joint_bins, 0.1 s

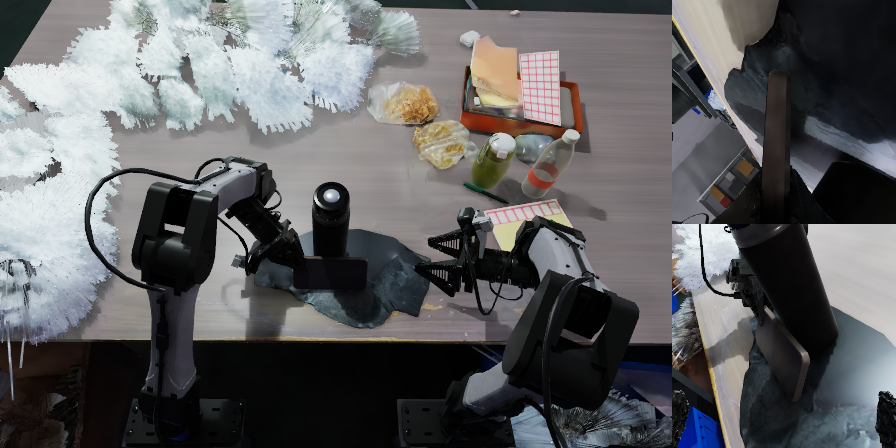R joints -25 90 55 -72 -71 -83, 265 -195 162, 32 90 -30, 80 -43 -41, 94. L joints -14 128 91 -77 48 -108, 296 46 50, -46 -65 -61, 81 -1 -59, 10. Camera -89 -4 840, 53 -2 -85, 0 -100 3

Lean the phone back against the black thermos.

128 128 128 128 128 128 255 128 128 128 128 128 128 13
